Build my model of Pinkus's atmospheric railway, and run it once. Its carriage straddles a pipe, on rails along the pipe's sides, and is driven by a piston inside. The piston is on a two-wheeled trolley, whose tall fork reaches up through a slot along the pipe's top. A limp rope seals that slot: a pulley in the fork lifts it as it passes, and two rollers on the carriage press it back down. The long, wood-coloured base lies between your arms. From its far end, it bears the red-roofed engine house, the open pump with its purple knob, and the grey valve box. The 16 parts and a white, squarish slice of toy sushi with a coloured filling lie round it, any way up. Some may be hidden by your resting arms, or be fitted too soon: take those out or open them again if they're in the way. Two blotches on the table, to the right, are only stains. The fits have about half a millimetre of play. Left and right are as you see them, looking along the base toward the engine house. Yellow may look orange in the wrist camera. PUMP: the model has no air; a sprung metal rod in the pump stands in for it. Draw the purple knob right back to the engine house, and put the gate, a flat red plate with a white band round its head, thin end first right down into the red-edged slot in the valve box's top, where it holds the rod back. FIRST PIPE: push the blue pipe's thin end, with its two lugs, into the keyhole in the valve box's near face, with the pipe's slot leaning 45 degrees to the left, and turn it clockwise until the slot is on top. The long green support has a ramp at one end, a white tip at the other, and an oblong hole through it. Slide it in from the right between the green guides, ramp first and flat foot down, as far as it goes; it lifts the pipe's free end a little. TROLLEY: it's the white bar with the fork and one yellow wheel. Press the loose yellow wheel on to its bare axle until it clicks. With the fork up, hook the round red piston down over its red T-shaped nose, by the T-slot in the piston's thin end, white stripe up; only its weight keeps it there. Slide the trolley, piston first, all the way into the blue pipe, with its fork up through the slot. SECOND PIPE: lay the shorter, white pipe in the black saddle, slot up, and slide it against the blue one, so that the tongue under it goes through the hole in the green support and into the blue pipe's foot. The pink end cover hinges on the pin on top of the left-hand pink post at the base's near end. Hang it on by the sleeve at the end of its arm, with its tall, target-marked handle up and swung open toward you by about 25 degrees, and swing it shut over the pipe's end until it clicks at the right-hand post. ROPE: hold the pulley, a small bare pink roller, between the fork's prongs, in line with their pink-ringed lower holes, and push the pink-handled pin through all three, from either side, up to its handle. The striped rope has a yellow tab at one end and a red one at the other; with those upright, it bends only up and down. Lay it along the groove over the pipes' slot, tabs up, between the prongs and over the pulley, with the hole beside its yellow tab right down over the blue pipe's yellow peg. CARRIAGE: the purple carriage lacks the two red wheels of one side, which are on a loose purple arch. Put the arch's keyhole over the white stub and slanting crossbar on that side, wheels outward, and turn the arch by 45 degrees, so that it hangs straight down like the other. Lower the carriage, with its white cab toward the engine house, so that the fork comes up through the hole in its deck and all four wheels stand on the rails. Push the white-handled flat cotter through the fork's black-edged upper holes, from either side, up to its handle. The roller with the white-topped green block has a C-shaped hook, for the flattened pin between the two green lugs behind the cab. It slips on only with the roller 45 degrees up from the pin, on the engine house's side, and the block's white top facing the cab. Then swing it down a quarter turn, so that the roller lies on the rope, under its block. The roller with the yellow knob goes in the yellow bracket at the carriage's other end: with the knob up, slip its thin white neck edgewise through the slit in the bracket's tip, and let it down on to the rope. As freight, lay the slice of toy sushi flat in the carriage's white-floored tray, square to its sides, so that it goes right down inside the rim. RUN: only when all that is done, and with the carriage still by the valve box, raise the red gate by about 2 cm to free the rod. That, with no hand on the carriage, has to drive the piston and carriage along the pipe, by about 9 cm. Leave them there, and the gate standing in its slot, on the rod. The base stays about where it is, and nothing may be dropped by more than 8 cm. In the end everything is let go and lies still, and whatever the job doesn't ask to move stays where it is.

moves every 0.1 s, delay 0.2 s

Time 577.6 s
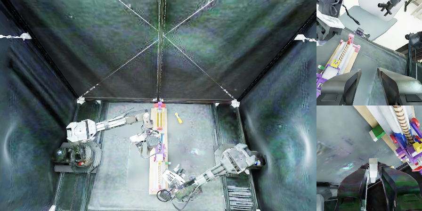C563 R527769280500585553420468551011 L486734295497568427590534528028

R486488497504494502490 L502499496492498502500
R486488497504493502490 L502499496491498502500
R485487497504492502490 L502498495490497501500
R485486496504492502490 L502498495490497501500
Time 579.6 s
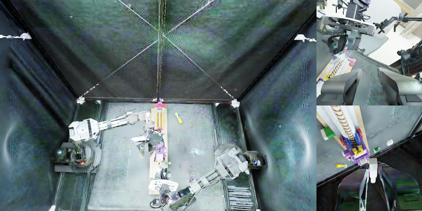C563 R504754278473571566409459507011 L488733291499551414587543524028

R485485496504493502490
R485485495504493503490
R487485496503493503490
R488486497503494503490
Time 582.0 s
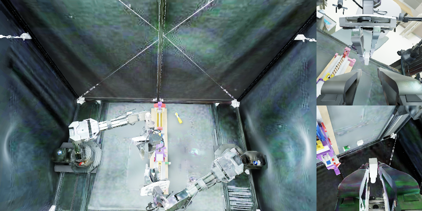C563 R489745275454561565412458477011 L488733291499551414587543524028

R499491502
R499492501
R499492501
R500494501
R500494500
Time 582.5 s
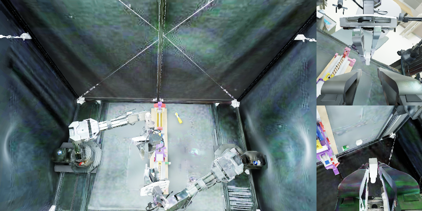C563 R488744275453560565412458476011 L488733291499551414587543524028

R500495500
R500496500
R501497500
hold
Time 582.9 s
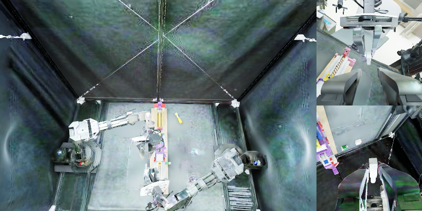C563 R488743275453559565413457476011 L488733291499551414587543524028

hold
hold
hold
hold
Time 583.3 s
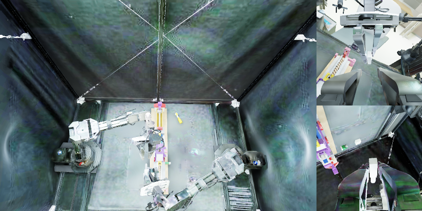C563 R488742275453559565413456476011 L488733291499551414587543524028

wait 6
L500505492
L500508486500500501500
L500509482
L500506485
L499504487499501500500
L499505489
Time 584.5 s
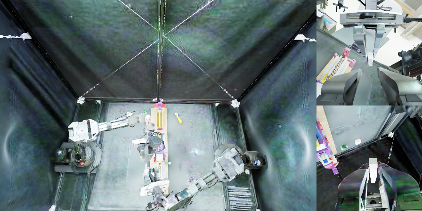C563 R488742275453559565413456476011 L488735288499551414586544525028

L499504487
L499503488
L500503488
L500503488
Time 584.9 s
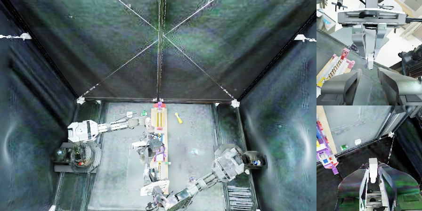C563 R488742275453559565413456476011 L488737285499550413586544525028

L500504488
L499502491
L499500494
L499499496
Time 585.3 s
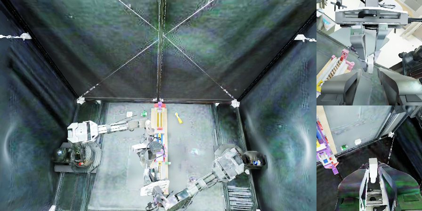C563 R488743275453559565413456476011 L488738282499550413586544525028

L499499496
L499499496
L499499496
L500499496
L500500497
hold
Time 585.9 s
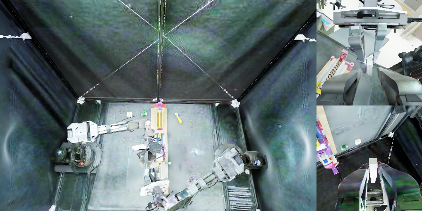C563 R488743275453559565413456476011 L488738282499550413586544524028

hold
hold
hold
L500500500500500500472
L500500500500500500472
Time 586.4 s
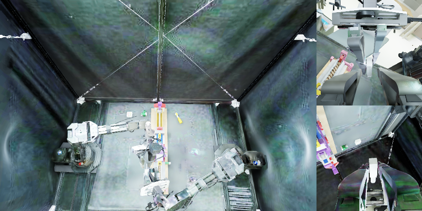C563 R488743275453559565413456476011 L488738281499550413587544524028

L500500500500500500485
L500500500500500500493
L500500500500500500493
L500500500500500500493
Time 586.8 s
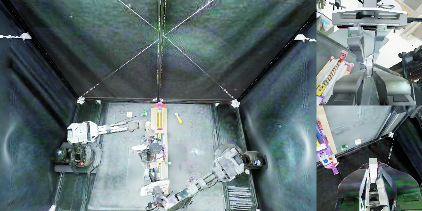C563 R488743275453559565413456476011 L488738281499550413587544524008

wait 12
R500501501500500499520
R499501500500500500520
R500500500500500500516
hold
L501500502
hold
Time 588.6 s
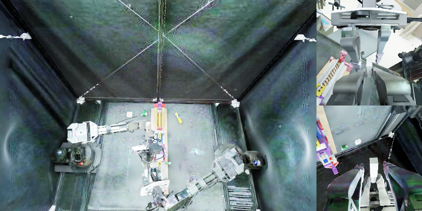C563 R488743275453560565413457476029 L488738281499550413587544524008

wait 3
R503497496
R505493492
R506491491
R507488486
R508486485
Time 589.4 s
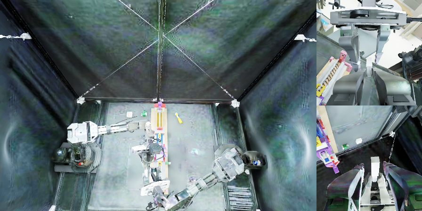C563 R489742275454559566412458477029 L488738281499550413587544524008

R508484485
R509484485
R508485486
R505489489
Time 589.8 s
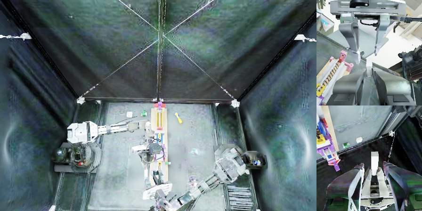C563 R492739271454559566412458476029 L488738281499550413587544524008

R502492493
R501494496
R500495496
R500495496
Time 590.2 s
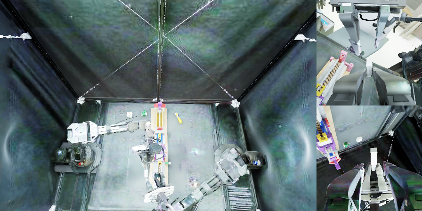C563 R493737269454559566412458476029 L488738281499550413587544524008

R500495497
R501497497
R500498498
hold
hold
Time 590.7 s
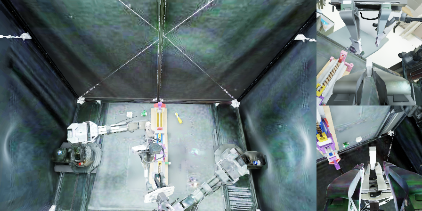C563 R493736268453559565413457476029 L488738281499550413587544524008

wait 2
R506499501495504504500 L502501500503493502493
R512499502491509507500 L506501500505486503493
R512501502493508505500 L504500500505487502493
R513505502493508505500 L503502498505487502493
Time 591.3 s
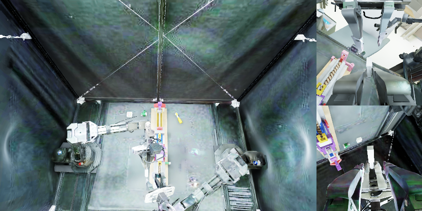C563 R494735268453560564414453481029 L489738281502551414585545529008

R515506503491510506500 L504503498506484502493
R513505504493508505500 L503503497505488502493
R514505503493508505500 L503503495504487502493
R515506503492510506500 L504504495504484503493
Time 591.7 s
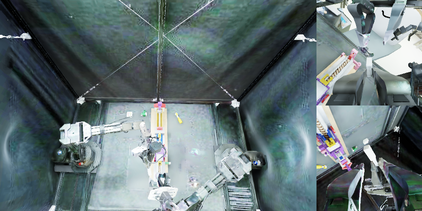C563 R498734269454563563417444496029 L491738282518556419576544547008

R512506502493508505500 L503503496504488501493
R513506503493508505500 L504503496503487501493
R515506504491510507500 L505504496503484501493
R513506503493508505500 L504503497503487501493
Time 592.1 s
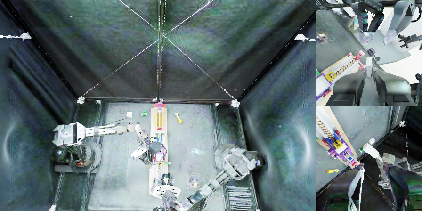C563 R502733270455565561423437510029 L493738281530560426566543562008

R513506502493508505500 L504505496503487500493
R515507503491510506500 L506505497502484501493
R512507502493508505500 L504504496502488500493
R512507503493508505500 L505504496501487499493
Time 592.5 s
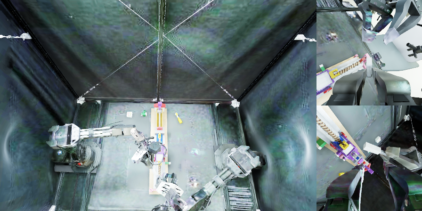C563 R507733271456568559431432526029 L496738281543561434553542574008

R514507503492510507500 L506506497500484500493
R512507502493508505500 L505505497500487500493
R513507502493508505500 L505505497500487499493
R514508502491509506500 L507505497499484498493
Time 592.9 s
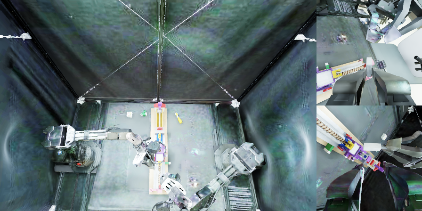C563 R511732271455570556441430540029 L498738281555561443538543582008

R512508502493508505500 L506505497500487498493
R513507503493508505500 L506505497499487497493
R515508503492510506500 L507506498498485497493
R511508502494508504500 L505505498499488498493
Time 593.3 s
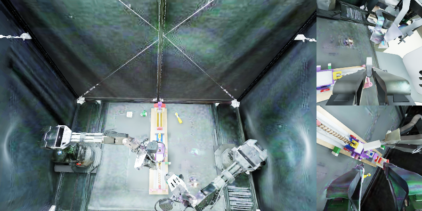C563 R515732272455572553452430553029 L501738281566558452523545586008

R512508502493508505500 L506505496498488497493
R514509503492510506500 L507506497496486495493
R511509502494508504500 L506506497497489496493
R512509503493508505500 L507505497497489495493
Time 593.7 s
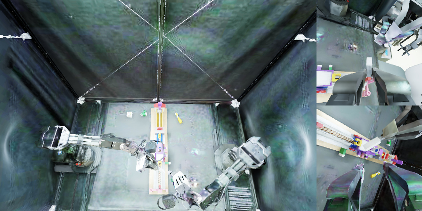C563 R520731273454573551465433565029 L504738281576553462509549587008

R513509503492510506500 L508505498495487494493
R511509502494508504500 L506504497497490495493
R511509502494508504500 L505505496496490495493
R512511502494508505500 L506505497496490494493
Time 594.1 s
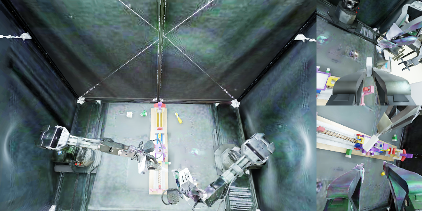C563 R524731273453574548478438575029 L507738280585545471499556583008

R511510502494508505500 L507506496496491494493
R510510502494507504500 L507508496496492494493
R510510502494507503500 L507509496496493495493
R509510502495507503500 L506510496496494495493
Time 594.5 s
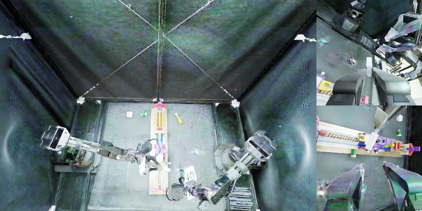C563 R528730274451575545491444583029 L509736280591536480493563577008

R508510501496506503500 L505510496498495495493
R505511501499504501500 L506509496498495494493
R502511500 L506509494497495494493
R500511501 L506509495496495494493
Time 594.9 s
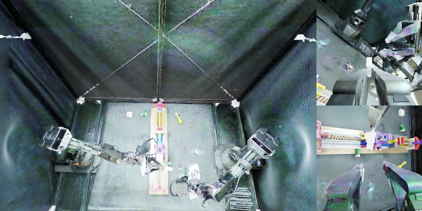C563 R531730275449575543501451587029 L512736281595527486490570571008

R500511501502501498500 L505509494497496495493
R500511501502501498500 L505508494497497494493
R500511501502501498500 L505509494497498494493
R499509500502500498500 L504509494497498494493
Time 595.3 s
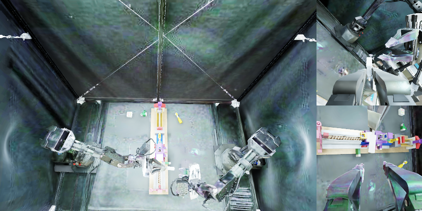C563 R531730275449575543502452587029 L514736281598519492491577564008

R498506500 L504508494498498494493
R499504500 L503509492499499496493
R499503501 L503509493498499495493
L504508493497499494493
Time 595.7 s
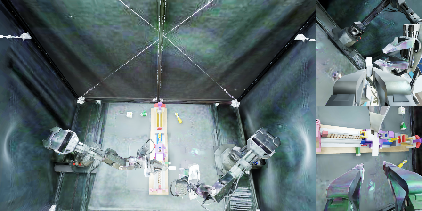C563 R531732275450575544501450587029 L516737281599510496494582557008

L504508493497499493493
L504508492497500494493
L502507492499500495493
L500507492501501497493
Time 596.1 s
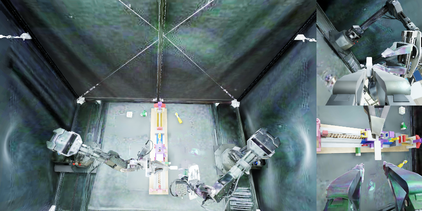C563 R531733274450575544501450587029 L518737281600502500498586550008

L499507492502502499493
L499508493502502501493
L499509493503502501493
L499508492503502501493
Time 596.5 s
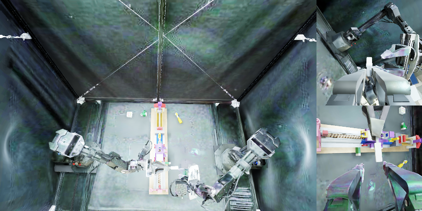C563 R531733274450575544501450587029 L518737281600498501501588548008

L499506494503502501493
L499504495
L499502499
hold
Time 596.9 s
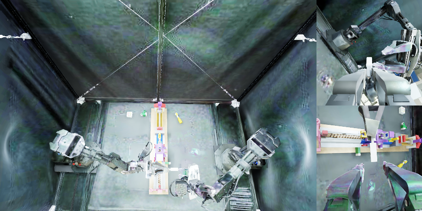C563 R531733275450575544501450587029 L518738279600499499501587549008

hold
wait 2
R498503502
R496506504498500500500
R495508505
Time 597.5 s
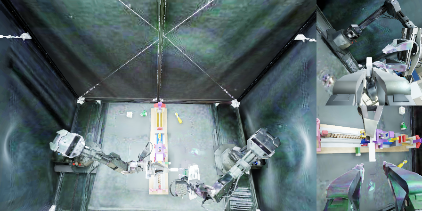C563 R531733275450575544501450587029 L518739279600500499501586550008

R495509505498500499500
R496508504
R496507504498499500500
R497506503
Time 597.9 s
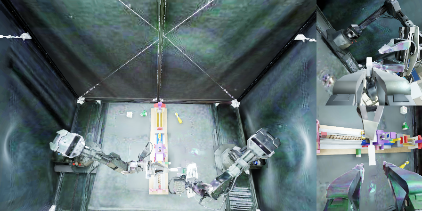C563 R529735276451576542501452588029 L518739279600500499501586550008

R498505503
R498504502
R498503502
R498504502
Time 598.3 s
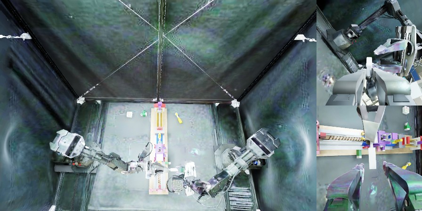C563 R528737278450576541500453588029 L518739279600500499501586550008

R498504503
R498504503499500500500
R498505503
R498503501
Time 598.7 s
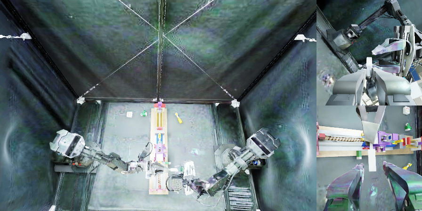C563 R527738278450576541500453588029 L518739279600500499501586550008

R498504500
R498505501
R498506501
R498505502
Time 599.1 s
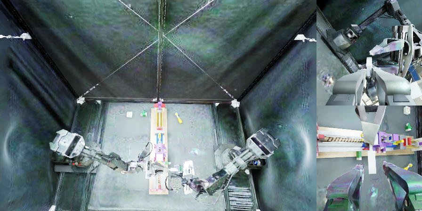C563 R526739279450577540501454589029 L518739279600500499501586550008

R498505502
R498503501
R499502501
hold
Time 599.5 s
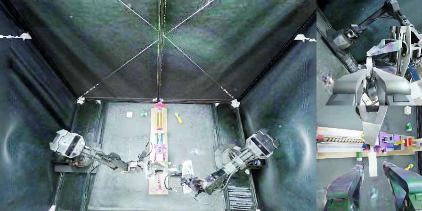C563 R526741280450577540500454589029 L518739279600500499501586550008

hold
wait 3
R500501500499500500471
R500501500499500500471
R500501500500500499483
